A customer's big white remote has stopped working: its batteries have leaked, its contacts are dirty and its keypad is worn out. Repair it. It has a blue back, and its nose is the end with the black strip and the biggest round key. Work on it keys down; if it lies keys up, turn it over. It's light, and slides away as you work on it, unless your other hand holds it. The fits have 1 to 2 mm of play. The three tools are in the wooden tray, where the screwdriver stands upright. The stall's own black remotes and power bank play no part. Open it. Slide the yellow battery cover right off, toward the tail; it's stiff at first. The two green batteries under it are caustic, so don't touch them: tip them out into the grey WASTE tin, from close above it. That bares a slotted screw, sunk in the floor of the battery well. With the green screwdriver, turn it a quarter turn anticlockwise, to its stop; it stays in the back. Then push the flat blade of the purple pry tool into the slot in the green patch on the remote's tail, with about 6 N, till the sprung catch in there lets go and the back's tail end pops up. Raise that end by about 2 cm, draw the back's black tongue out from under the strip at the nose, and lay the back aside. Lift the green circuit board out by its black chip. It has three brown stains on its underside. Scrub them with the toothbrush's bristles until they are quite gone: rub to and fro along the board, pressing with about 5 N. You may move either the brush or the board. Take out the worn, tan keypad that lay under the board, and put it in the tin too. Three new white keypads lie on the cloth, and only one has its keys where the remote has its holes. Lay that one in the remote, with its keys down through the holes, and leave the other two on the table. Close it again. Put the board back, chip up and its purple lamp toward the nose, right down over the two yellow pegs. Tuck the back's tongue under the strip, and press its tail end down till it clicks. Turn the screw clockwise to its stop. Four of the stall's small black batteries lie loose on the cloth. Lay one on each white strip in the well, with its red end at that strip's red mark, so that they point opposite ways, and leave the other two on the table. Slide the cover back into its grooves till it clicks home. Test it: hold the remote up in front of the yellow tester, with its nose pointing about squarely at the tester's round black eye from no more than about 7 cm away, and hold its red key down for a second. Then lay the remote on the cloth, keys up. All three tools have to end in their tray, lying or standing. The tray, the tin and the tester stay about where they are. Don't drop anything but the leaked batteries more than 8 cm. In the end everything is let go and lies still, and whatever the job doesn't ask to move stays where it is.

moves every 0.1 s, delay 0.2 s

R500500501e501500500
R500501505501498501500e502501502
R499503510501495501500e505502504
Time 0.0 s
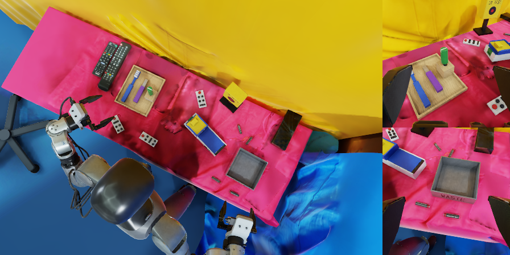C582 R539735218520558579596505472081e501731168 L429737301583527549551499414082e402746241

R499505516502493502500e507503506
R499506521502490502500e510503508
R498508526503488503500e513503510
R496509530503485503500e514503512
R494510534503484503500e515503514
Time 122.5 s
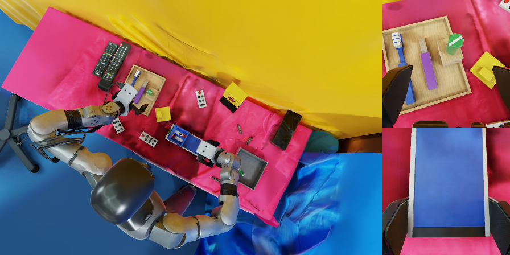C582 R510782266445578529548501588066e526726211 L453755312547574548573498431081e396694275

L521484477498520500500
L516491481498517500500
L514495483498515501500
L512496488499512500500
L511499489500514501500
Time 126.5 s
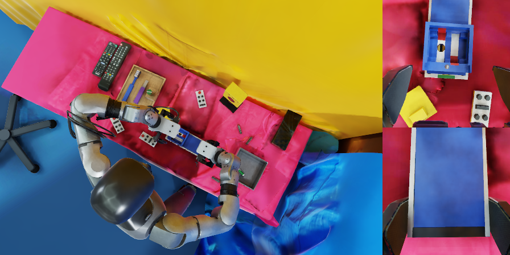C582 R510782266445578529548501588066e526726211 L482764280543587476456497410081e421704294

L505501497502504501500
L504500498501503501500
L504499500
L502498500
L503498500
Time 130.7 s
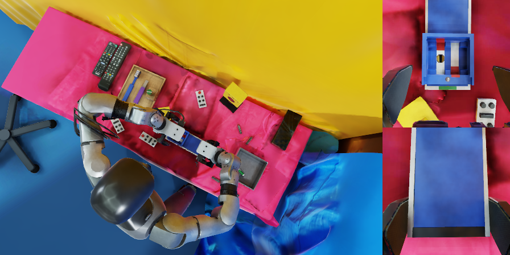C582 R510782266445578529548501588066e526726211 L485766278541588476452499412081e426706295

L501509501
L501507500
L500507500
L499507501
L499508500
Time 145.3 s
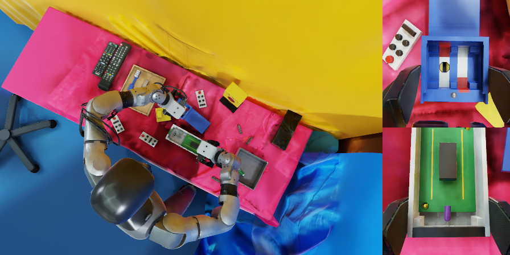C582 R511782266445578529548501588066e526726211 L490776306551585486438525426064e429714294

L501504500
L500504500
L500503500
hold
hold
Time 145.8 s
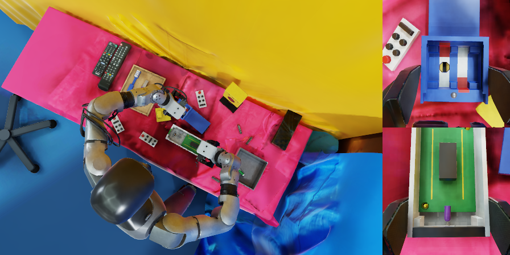C582 R511782266445578529548501588066e526726211 L490778306551585486438525426064e430715294

hold
R500500500500500500516 L501501500501501499519
R500500500500500500516 L501501500501501499519
R500500500500500500514 L500500500500500500517
R498497502 L499501500
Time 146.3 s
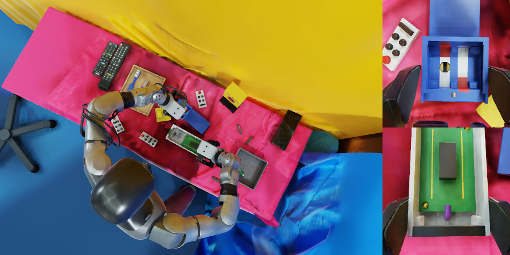C582 R511782265446579529549501587072e526726211 L491778306552584486438526426072e430715294

R498497502 L499502500
R498497502
R499498502
R501477501 L495478501500500500500
R504457499 L492455501
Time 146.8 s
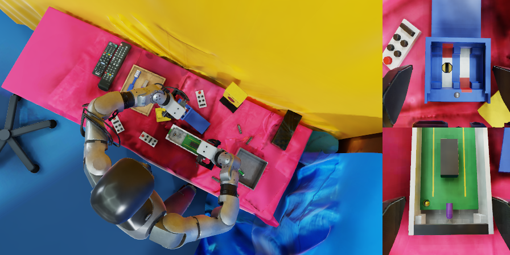C582 R511783265446579529549502587080e526725210 L491778306552584487438526426081e430715294

R501461502501499500460 L493455500
R494477506501499500460 L499471494
R493491506500500499464 L500484495
R495493506501500498483 L501484499
R496495506501500498494 L500485499
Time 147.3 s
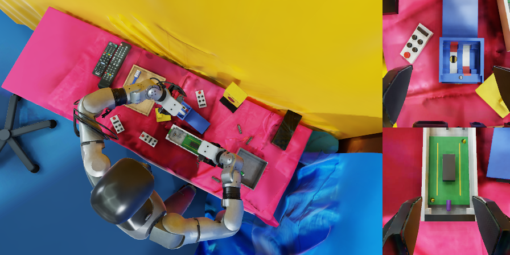C582 R511773265447580527548502588043e529721208 L488765307551585487438527426081e425707295

R497495505500500497500 L501486499
R498496505 L500487500
R497496504 L501488500
R498497504501500498500 L500489500
R498496505 L501490500
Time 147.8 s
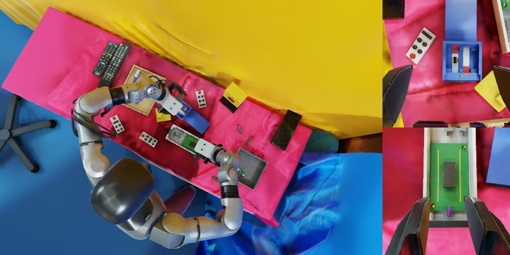C582 R510772265449582526548503588032e529720209 L488760307551585487438526426081e424705294

R499496505 L501490500
R499496505501499498500 L501491500
R498496504 L500492500
R498496505501499498500 L500494500
R497496505500500497500 L501495500
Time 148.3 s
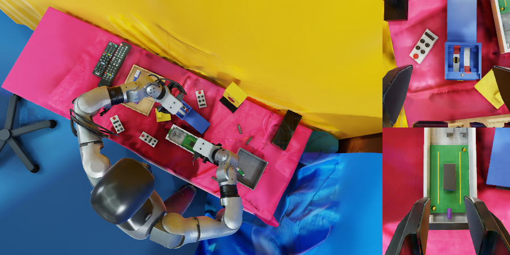C582 R509771266450583525548503587032e529720210 L488757307551585487438526426081e424703294

R497496506500500497500 L501496500
R496496505500500497500 L501496501
R497496505500500497500 L501496500
R497495505501499497500 L501496501
R497496506501499497500 L501497501
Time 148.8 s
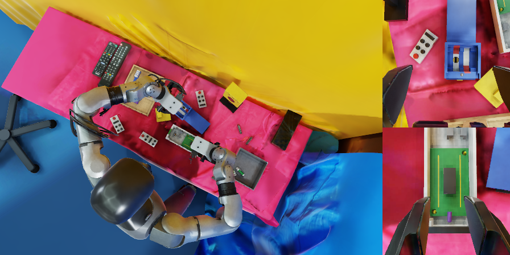C582 R507771267453585523549503587032e529719212 L488757307551585487438526426081e424703294

R497496506500499497500 L501497501
R496496506500500497500 L501496500
R497496505500500497500 L501497500
R498496504 L501497501
R499496504 L501497501
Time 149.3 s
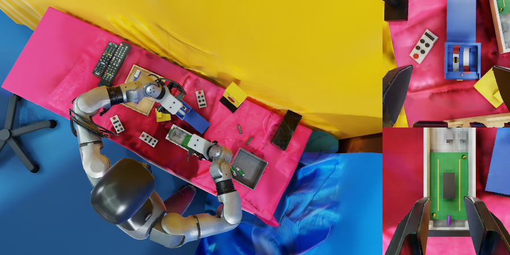C582 R506770267455587521549504587032e529718214 L488757307551585487438526426081e424703294

R500497504 L501497501
R500497504 L502497500
R500497504 L501497500
R501497504 L501497500
R501497504 L502497500
R501497504 L502497500
R501497504 L502497500
R501497504 L501497500
R500497504 L502497500
R500498503 L502497500
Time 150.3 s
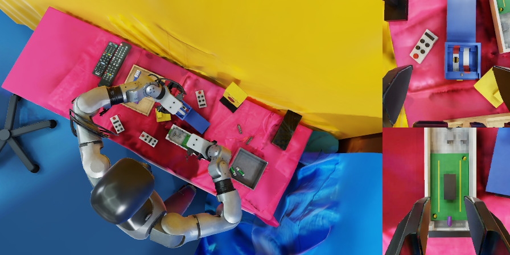C582 R505770268456587521549503587032e529718214 L488757307551585487438526426081e423703294

R500498502 L502497499
L502497500
L501497500
L501497500
L501497500
L502497500
L502497500
L501497500
L502497500
L501497500
L501497500
L502497499
L501497500
L482484504499493497460
L463472508498485495460
L464473506497485496460
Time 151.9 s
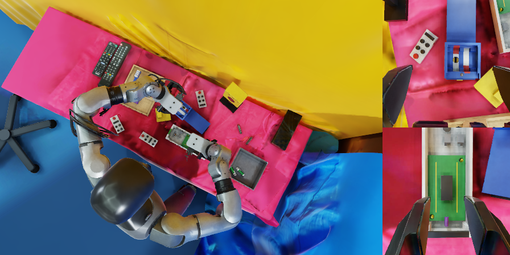C582 R506769268457587522548502587032e529718214 L487756307551585487438526426075e422703294

L481483497497491497480
L489490497498494498492
L487490502499493498500
L487490502499494498500
L487490502499494498500
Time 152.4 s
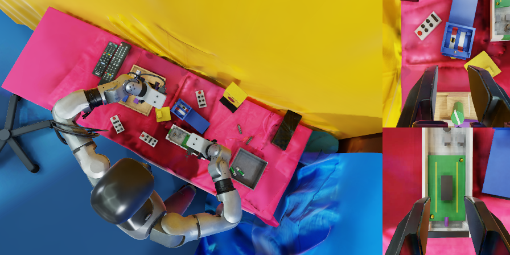C582 R506769268457587522548502587032e529718214 L475748310556582495454526415029e410698289

L490492501499495498500
L490496501498492498500
L488499501498489497500
L485502503498487497500
L488504501498490498500
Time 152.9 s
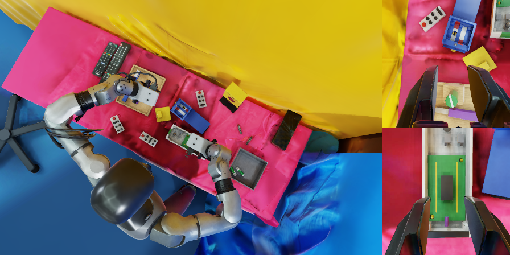C582 R506769268457587522548502587032e529718214 L470745311559581500464526410029e405697285

L489507500497490498500
L487509501497488498500
L485511501496486498500
L486512501496485497500
L486513501496485497500
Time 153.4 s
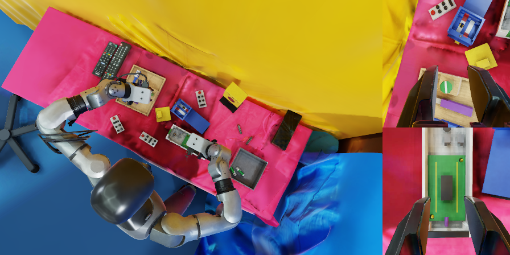C582 R506769268457587522548502587032e529718214 L465746312562578509481526405029e400696281

L486512501497485497500
L486512500497485497500
L486512500497485497500
L486513500496485497500
L486513501496485497500
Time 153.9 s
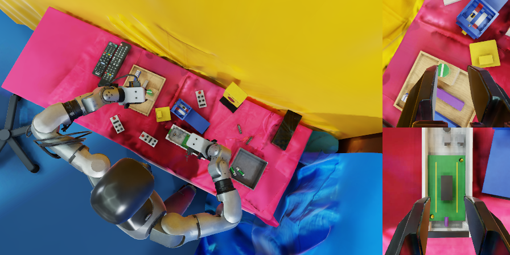C582 R506769268457587522548502587032e529718214 L459751314562576520504523403029e397695278

L485513501496485497500
L485512501496485497500
L484512501496485497500
L484513501497485498500
L484513500497485498500
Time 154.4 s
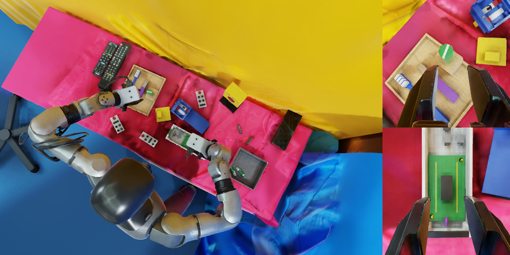C582 R506769268457587522548502587032e529718214 L454755315560573531527518405029e396695275

L484513500496485497500
L483513500496484497500
L483513501496484497500
L483513501496484498500
L483513500496484497500
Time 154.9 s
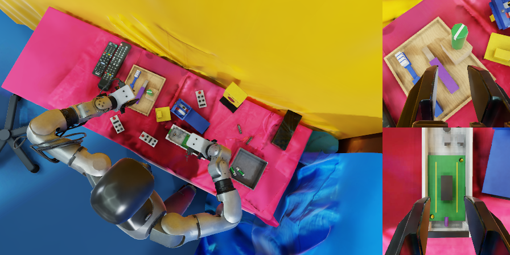C582 R506769268457587522548502587032e529718214 L448759316556572541547513413029e395695274

L483513500496484498500
L484513499496485498500
L486513499496487498500
L486513498497488498500
L487511499497489498500
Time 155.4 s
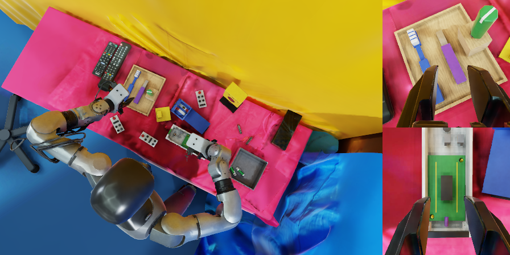C582 R506769268457587522548502587032e529718214 L442763318549571551566508425029e395695274

L487510499497490499500
L488510498497490499500
L487510499497491500500
L488509498497492500500
L489508499498493500500
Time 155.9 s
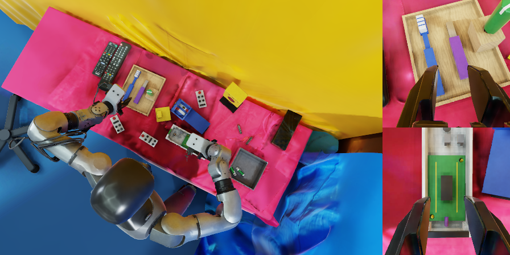C582 R506769268457587522548502587032e529718214 L439766318544571556576503435029e395696276

L490509498498493500500
L491508498498494500500
L490507498498494500500
L490507498498495501500
L490508497497495501500
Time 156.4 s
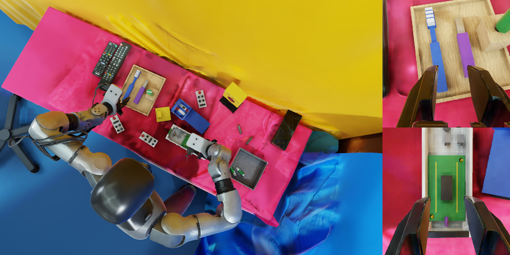C582 R506769268457587522548502587032e529718214 L436768319540570559582501443029e396697277

L490508497497495501500
L490508497497494500500
L490508498498494500500
L490508498498494501500
L490507498498495501500
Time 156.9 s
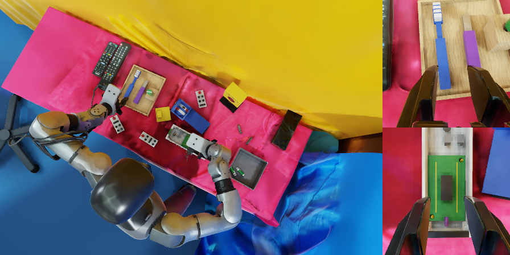C582 R506769268457587522548502587032e529718214 L435769319538571560585499448029e396697277

L490507497498495501500
L490508497498495501500
L491507497498496501500
L492506497498497501500
L493505497498499502500
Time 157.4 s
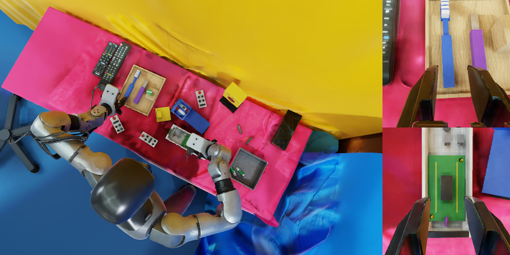C582 R506769268457587522548502587032e529718214 L433770320535570562589497454029e397698278

L494505496
L495505496
L495504496
L495504496
L495503496
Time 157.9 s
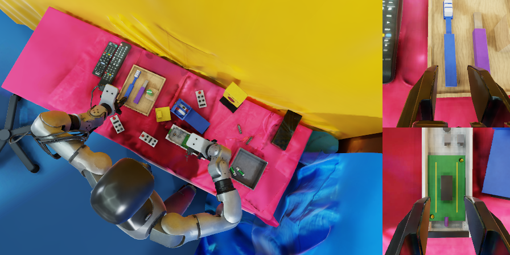C582 R506769268457587522548502587032e529718214 L432771320534571562589497455029e397698278

L495503497
L495503497
L495503497
L495503497
L495503497
L495503497
L495503497
L495503497
L496503497
L497502498
L498501499
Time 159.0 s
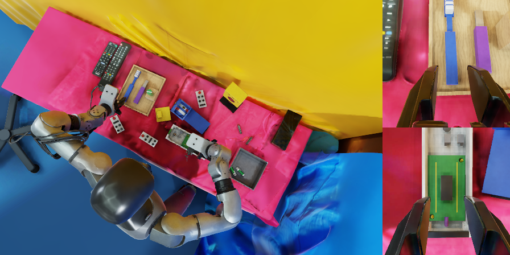C582 R506769268457587522548502587032e529718214 L432771319533572561589498455029e397698278

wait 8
R499504501 L501504501500499500500
R497508502 L502507502
R497511502499501499500 L503509504500498500500
R497512501 L502508505
R498512500 L502507504500498501500
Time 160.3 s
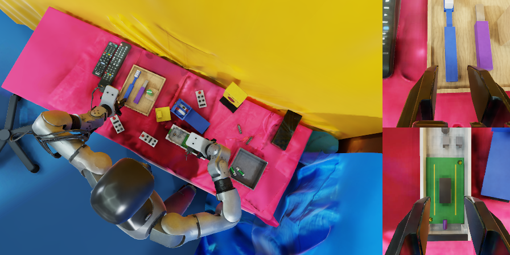C582 R505770269456587523548501587032e529719215 L432773319533572561589498455029e397699279

R499511500 L502506504
R499510500 L502506504500498501500
R498508500499501499500 L502505504
R498508499 L501505503
R499508498 L501504503
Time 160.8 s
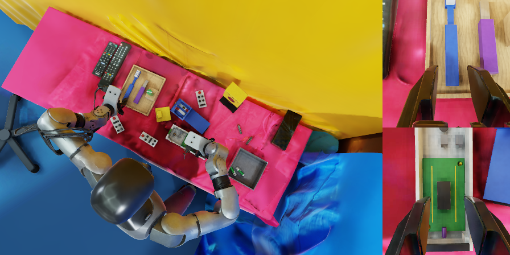C582 R504773271457588523549501587032e527720217 L432776320530573561590499457029e399702282

R499508497 L501504502
R500508498 L501504502
R499508498 L502504502
R498508498 L502504502
R498508498 L501504502
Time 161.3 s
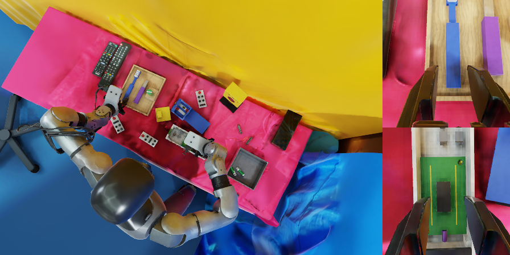C582 R504776271458588523550501586032e527722217 L432778320530573561590499457029e400703283

R499507498 L501504502
R499507498 L502504502
R499508498 L502504502
R498506498 L502503502
R499506498 L501503502
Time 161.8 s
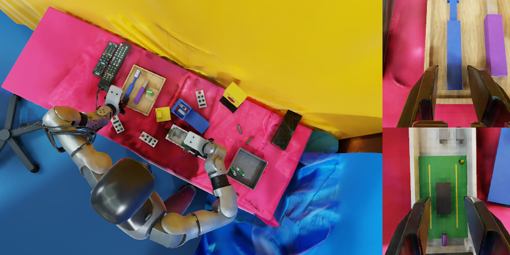C582 R503778271458588523550501586032e526722217 L433780321529573562591500458029e401705284

R499506498 L502504501
R499506498 L502503501
R498505498 L502501501
R499504498
R499503497
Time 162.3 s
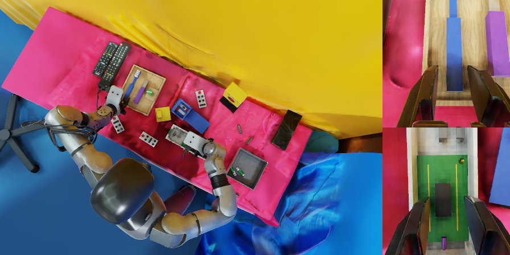C582 R503779271458588523550501586032e526723217 L433781321529573562591500458029e402706285

R499503497
R498503497
R498503497
R499503497
R499503497
R499503497
R499503497
R499503497
R499503497
R499502498
hold
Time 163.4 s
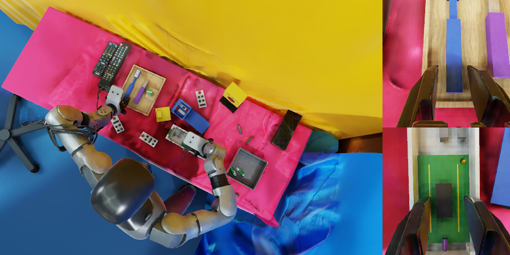C582 R503779271458588523550502586032e526723217 L433781321529573562591499458029e402706285

hold
hold
R500500500500500501468 L500500500500500500472
R500500500500500501468 L500500500500500500472
R500500500500500500482 L500500500500500500485
R500500500500500500485 L500500500500500500486
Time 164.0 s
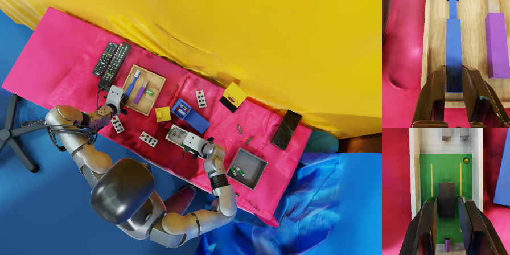C582 R503780270458588522550502587015e526723217 L433781321529573562591499458016e402706285

R500500500500500500485 L500500500500500500486
R500500500500500500485
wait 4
R500498500 L500494500
R500496500 L500488500
R501494500 L499484499
R502493501 L501484497
R502492502 L502484498
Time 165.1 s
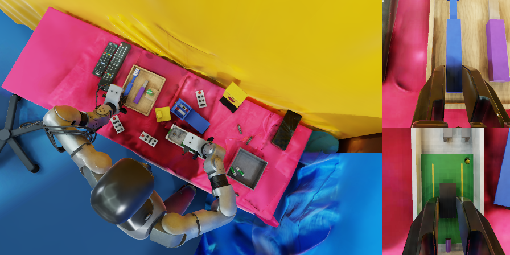C582 R503779270458588522550502587015e526723217 L432778322529573562591500458016e401703283

R501493502 L502488498
R501472502 L502478498
R501450502 L502467498
R501458502 L501473498
R497479500 L504490495
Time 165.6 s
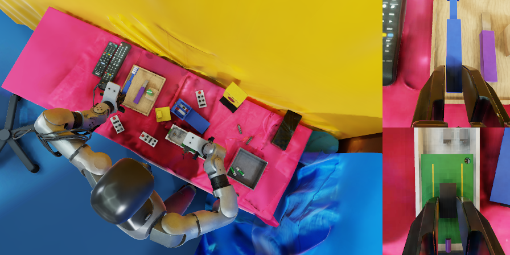C582 R504774270459589522550501587015e527721217 L432770322528572563591500459016e398699280

R498495500 L504500497
R500496502 L502498500
R501496502 L502498500
R501496502 L502498500
R501496502 L502498500
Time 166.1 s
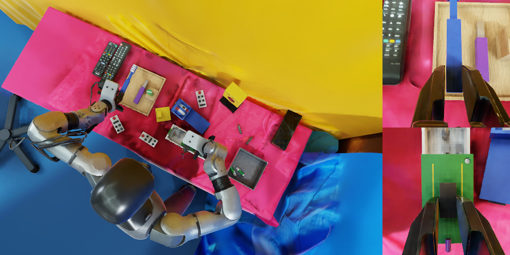C582 R503767270459588522549502587015e529717217 L432766322529573562591499458016e395696275

R501496502 L502498500
R501496502 L502498500
R501496502
R501496502
R501496502
R501497502
R501498501
hold
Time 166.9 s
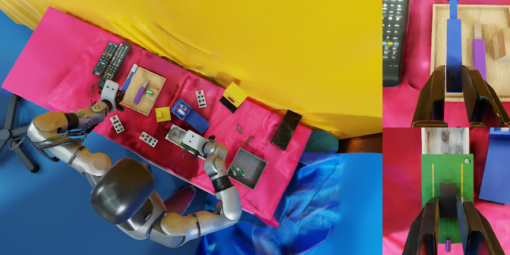C582 R503766270458588522550502587015e529717217 L433766322530573562591499458016e395696275

hold
R500488499503501506490 L509492491502507497490
R500476498506501511490 L518484483503515494490
R498478498508500512490 L521483481503516493490
R495485499507499511490 L520487485502514494490
R495492499506499509490 L516491487501511496490
